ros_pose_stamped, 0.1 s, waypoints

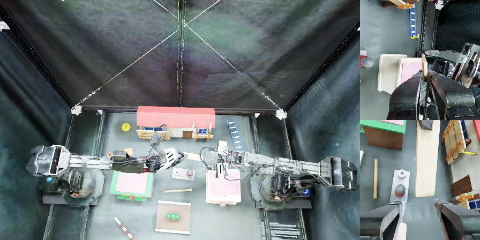R 84 -123 216, 21 63 -75, 97 -4 23, 38. L 81 -31 263, 37 -76 -53, 13 -53 84, 5. Camera -216 4 1238, 43 -1 -90, 2 -100 2
right_pose: {position: {x: 0.0841, y: -0.1231, z: 0.2163}, orientation: {x: -0.648, y: -0.674, z: -0.319, w: 0.154}}
right_gripper: {position: 0.0378}
left_pose: {position: {x: 0.0813, y: -0.0307, z: 0.2635}, orientation: {x: 0.863, y: 0.145, z: 0.134, w: 0.465}}
left_gripper: {position: 0.0047}

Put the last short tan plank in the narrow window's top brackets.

right_pose: {position: {x: 0.0814, y: -0.1205, z: 0.2404}, orientation: {x: -0.551, y: -0.688, z: -0.429, w: 0.196}}
right_gripper: {position: 0.0383}
left_pose: {position: {x: 0.0646, y: 0.0119, z: 0.3185}, orientation: {x: 0.828, y: 0.259, z: -0.017, w: 0.498}}
left_gripper: {position: 0.0000}
